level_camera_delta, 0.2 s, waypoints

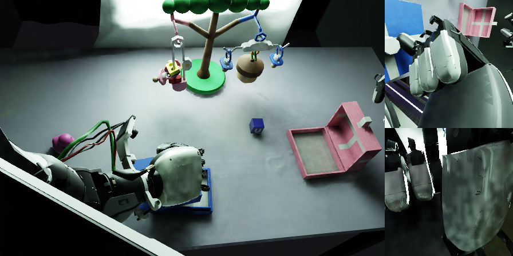R 475 519 431, -55 83 -9, 16 0 -99, 34, tips 14 101 79, 14 41 83, 21 74 13, 39 72 5, 56 71 -7. L 8 593 284, -6 97 23, 96 0 26, 18, tips 26 -92 77, 28 -46 79, 20 -73 15, 36 -72 4, 53 -71 -8. Camera 702, 9 83 55, 99 -11 0

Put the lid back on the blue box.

R500500500500500500497t500500500i500501500 L509497509502507501482t500500500
